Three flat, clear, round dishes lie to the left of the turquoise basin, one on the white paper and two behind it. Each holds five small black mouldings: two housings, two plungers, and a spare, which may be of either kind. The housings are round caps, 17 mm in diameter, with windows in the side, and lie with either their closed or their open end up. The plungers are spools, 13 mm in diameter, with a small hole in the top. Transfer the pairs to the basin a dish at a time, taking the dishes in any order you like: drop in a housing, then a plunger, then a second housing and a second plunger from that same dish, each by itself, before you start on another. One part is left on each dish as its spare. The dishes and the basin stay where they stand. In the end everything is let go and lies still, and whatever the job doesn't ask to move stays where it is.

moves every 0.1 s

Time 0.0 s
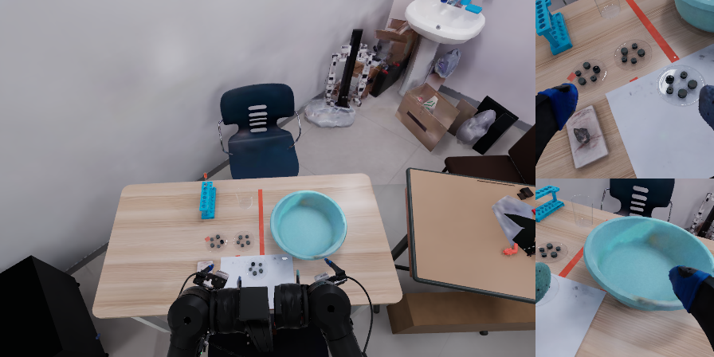C556 R530753334468518593593488534095e550711241 L458765333525543587591519464094e438720240

L506504505495501502486
L513508510490503503486
L524513519484506505477
L529518525480507506484
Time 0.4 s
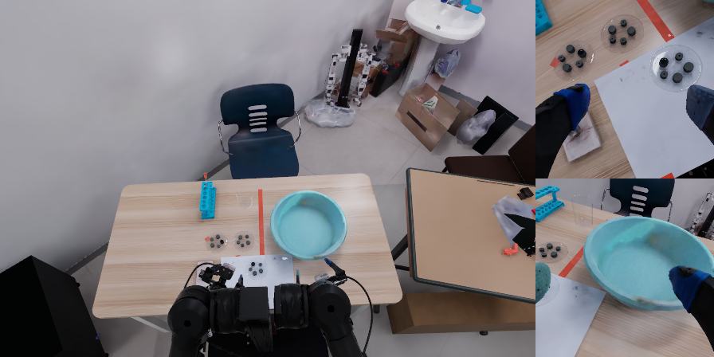C556 R530753334468518593593488534095e550711241 L463773336524562574589517457071e440728246

L533523530479508506477
L534528532479508506485
L532536528477508507477
L531539526477508507484e516523571
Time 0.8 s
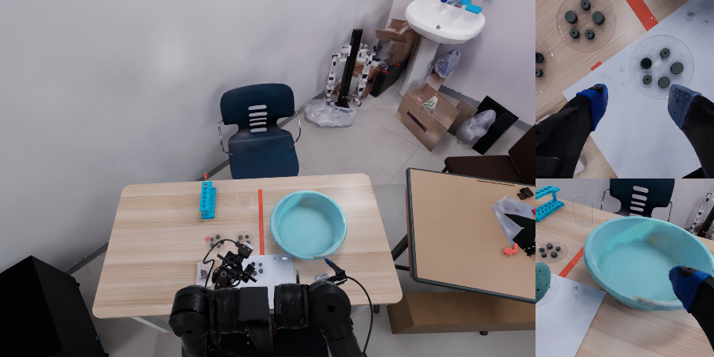C556 R530753334468518593593488534095e550711241 L474786347524585547583508444043e447743269

L522536518479507507477e507512562
L513532512481507507484
L506525506489504504491
L504521501496502501500
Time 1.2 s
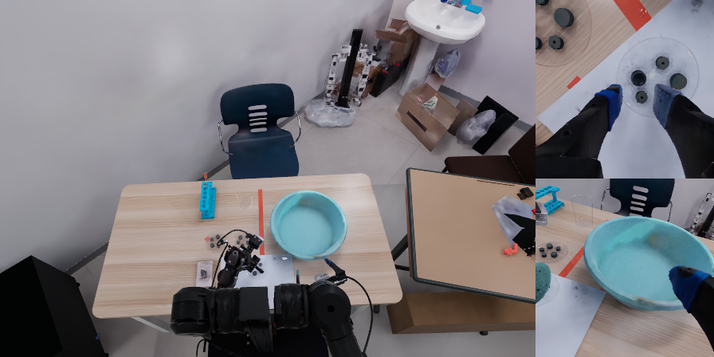C556 R530753334468518593593488534095e550711241 L478797351521594528579501439024e449746286

L502512498e491499505
L500506497e491499504
hold
hold
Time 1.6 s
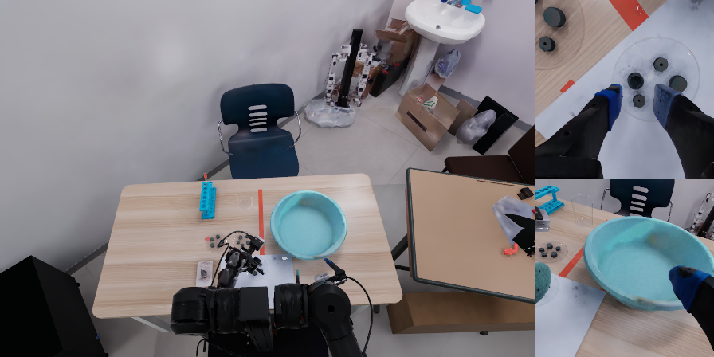C556 R530753334468518593593488534095e550711241 L479799351521594527578501438024e448746287

L502500499
L502500499
hold
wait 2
L499506500
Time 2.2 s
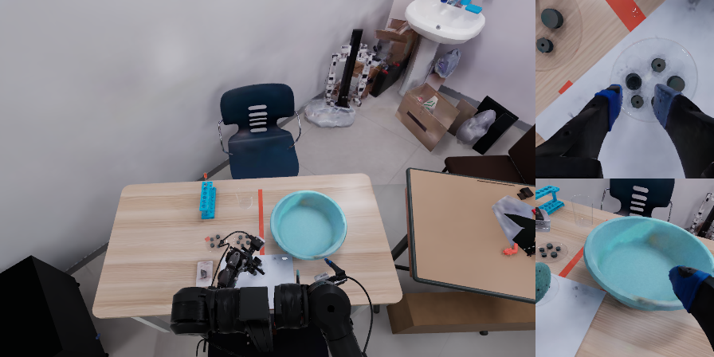C556 R530753334468518593593488534095e550711241 L479800351521594527578500437024e448746287

L498512500
L498515499
L498515499
L498512500e492499506
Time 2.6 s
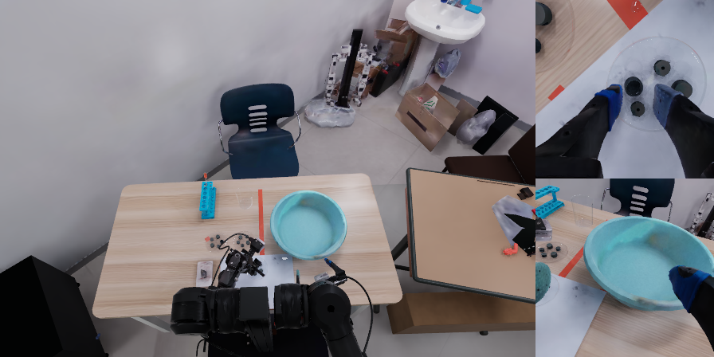C556 R530753334468518593593488534095e550711241 L479805350522594527578499438024e447746288

L499509500e491499507
L499505501
L500502500
L500500500500500500485
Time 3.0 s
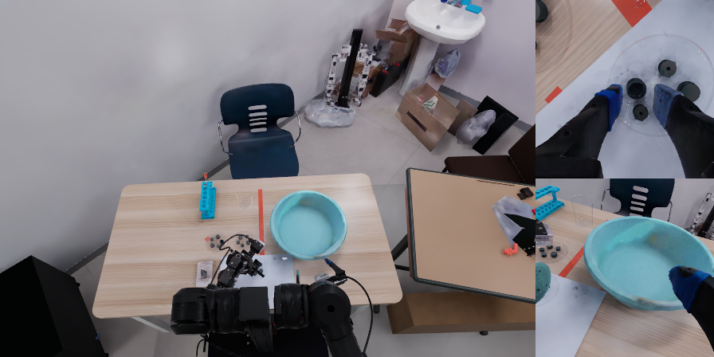C556 R530753334468518593593488534095e550711241 L479807351521594527578500437021e445745289

L500500500500500500485
L501500500500500499492
L501500500500500499494e495499502
L500500500500500500494e495499502
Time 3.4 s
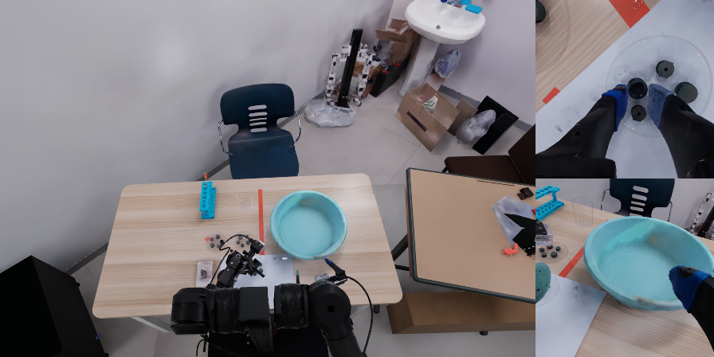C556 R530753334468518593593488534095e550711241 L479807351522594526578499438015e444745289

L499500501500500501494
hold
hold
L502488501501501499490
L505477502
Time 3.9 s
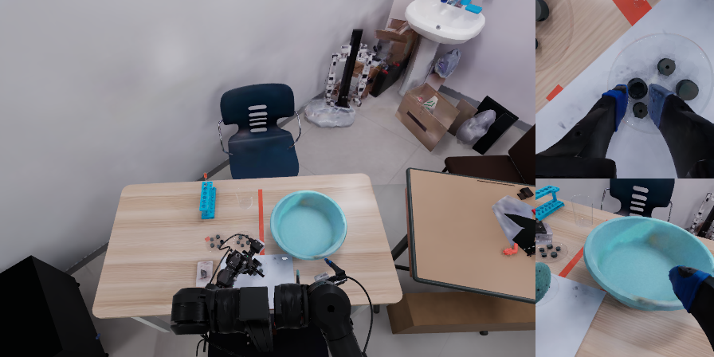C556 R530753334468518593593488534095e550711241 L479805351521594526578500437015e444745290

L519461508503503497490
L531452512504504495490
L547448520506505493490
L556450523507506493490e520494533
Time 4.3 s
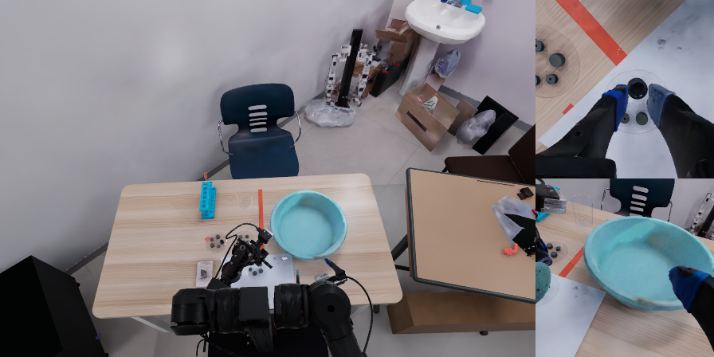C556 R530753334468518593593488534095e550711241 L491788356527592530575499433015e449744295

L563466526507506494490e525490540
L565480530506507495490
L553509524504506496490
L539529520504505497490
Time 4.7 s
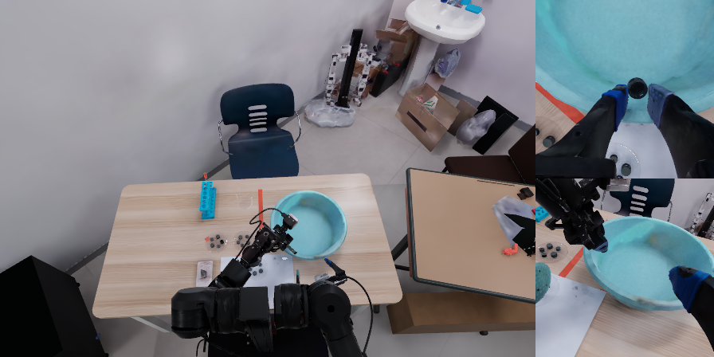C556 R530753334468518593593488534095e550711241 L516782368539585536569499428015e459740308

L518535510501503500490e504486525
L504530505500502502490
L501513506502501501514
L499506502501500501509
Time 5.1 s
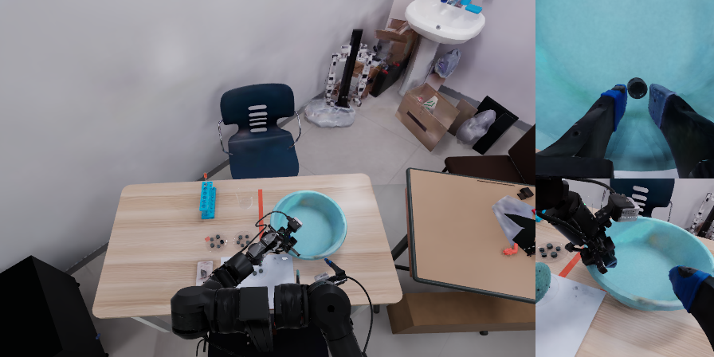C556 R530753334468518593593488534095e550711241 L518792370540585536567500426020e460736314

L499502500500500500505
hold
hold
hold
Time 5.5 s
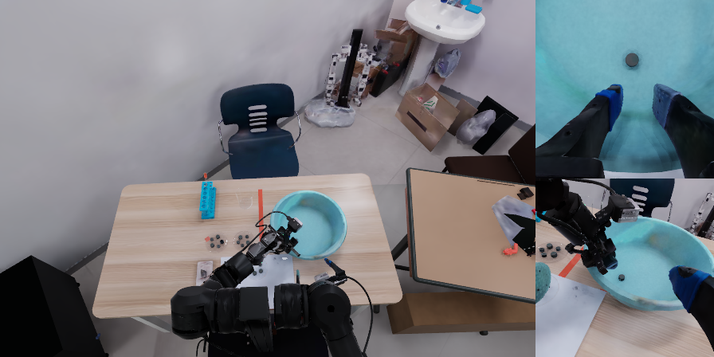C556 R530753334468518593593488534095e550711241 L519792370540584536567500426023e460736315

hold
L498490499499504502500
L497479498499507503500
L485468493500513503500
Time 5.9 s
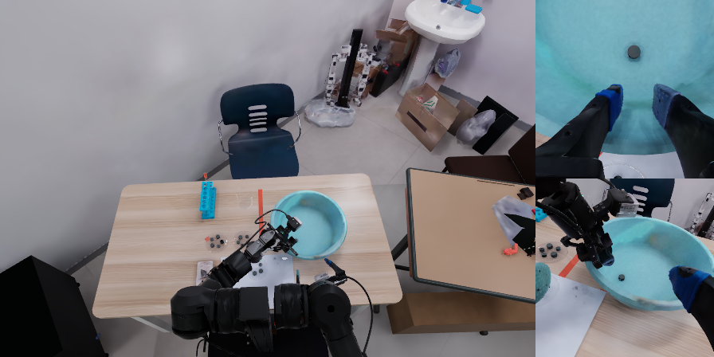C556 R530753334468518593593488534095e550711241 L516788369539587531562500421023e456736315

L475464485500518503500
L456478478500521504500e448499500
L451490473500523504500e445497495
L444507470499523507500
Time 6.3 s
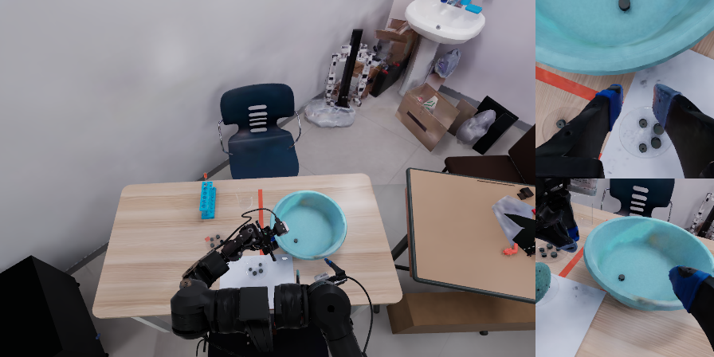C556 R530753334468518593593488534095e550711241 L499781360541590518536502407023e438735314

L448513469499523506500
L450525468498523506500
L451531470498523506500
L463534477498519506500e478488498
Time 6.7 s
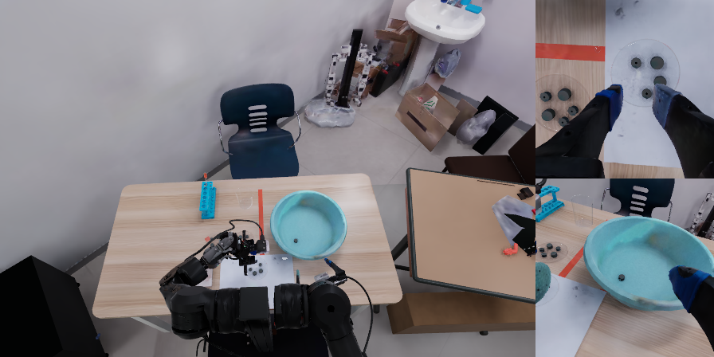C556 R530753334468518593593488534095e550711241 L483788350538592505507503400023e425732309

L475534483497515505500e489487508
L486527494499509504500
L494520500500503502500
L499511500
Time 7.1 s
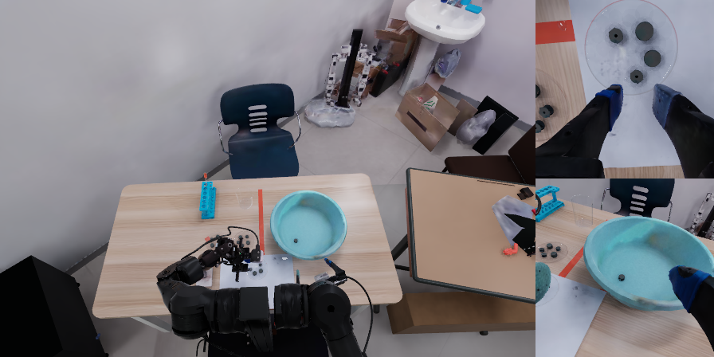C556 R530753334468518593593488534095e550711241 L476800345534594498495500400023e422730311

L501505499
hold
hold
hold
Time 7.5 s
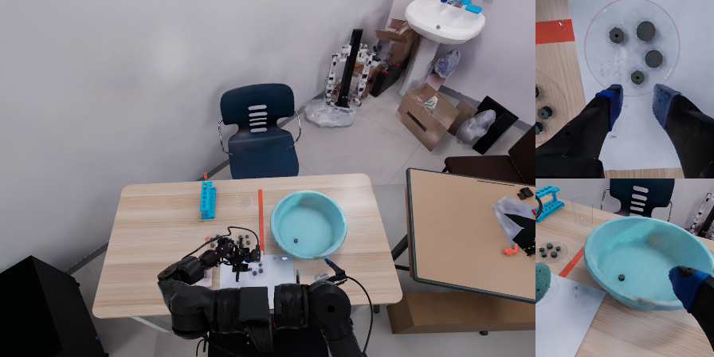C556 R530753334468518593593488534095e550711241 L476800346534594498495500400023e423730311

hold
hold
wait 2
L500505499
L500510498
